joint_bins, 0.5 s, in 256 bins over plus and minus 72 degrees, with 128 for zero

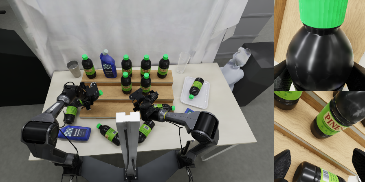R joints 54 90 -51 -63 49 62, 314 -104 191, 75 -8 -66, 34 -81 47, 87. L joints -9 89 -57 -4 38 70, 352 228 169, 41 -9 -91, -89 -24 -38, 65. Camera -159 -22 976, 56 -4 -83, -6 -100 0

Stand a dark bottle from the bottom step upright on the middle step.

134 123 134 140 127 89 227 136 122 136 97 106 133 98
